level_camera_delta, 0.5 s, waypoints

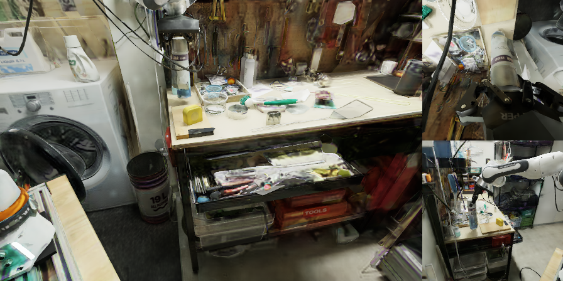R -137 159 970, -4 85 52, -100 0 -7, 71. Camera 413, -1 55 83, 100 2 0

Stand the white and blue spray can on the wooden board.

R497498499500500500460
